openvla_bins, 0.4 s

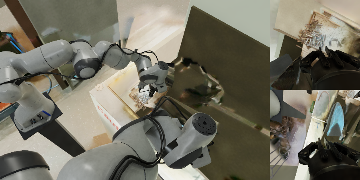R 198 268 790, 3 52 86, 48 -76 44, 22. L 116 35 1340, -14 51 85, 35 -78 52, 24. Camera 972, -1 -52 -85

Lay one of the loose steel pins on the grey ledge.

128 129 128 127 127 127 63 128 128 128 128 128 128 70
